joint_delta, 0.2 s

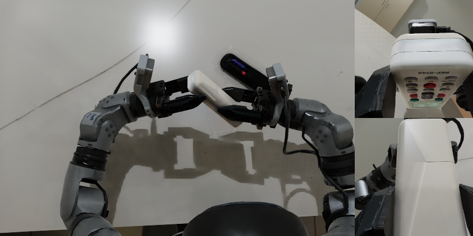R joints -27 -29 4 1 57 45 57, 277 -25 121, 19 98 9, 77 -9 -63, 49. L joints -37 38 -18 13 -70 33 -60, 296 17 140, 13 -96 27, -79 6 61, 50. Camera 107 67 733, 22 -1 -97, -4 -100 0

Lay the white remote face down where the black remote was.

R497500502500500502504459 L497498497501502501504525
